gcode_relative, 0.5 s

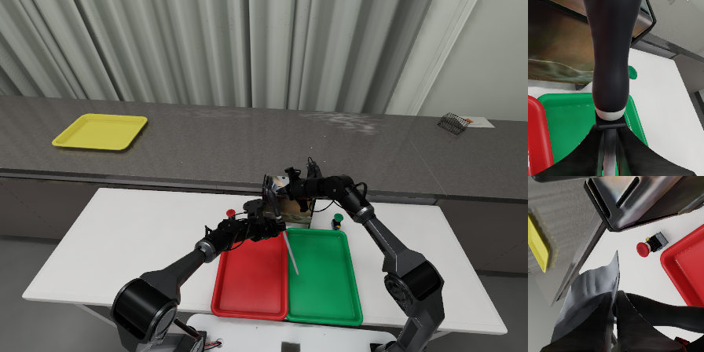R 395 42 294, 42 66 -62, -50 -40 -77, 0. L 321 39 205, 55 -65 -53, -26 -73 63, 10. Camera -120 74 894, 69 3 -72, 6 -100 1

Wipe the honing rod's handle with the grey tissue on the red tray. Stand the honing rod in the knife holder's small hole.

T1 G91 G1 X-28.5 Y-17.2 Z-31.9 A-0.1 B0.1 C0.1 S0.0
T2 G91 G1 X-0.6 Y-1.0 Z0.4 A0.0 B0.0 C0.1 S0.0
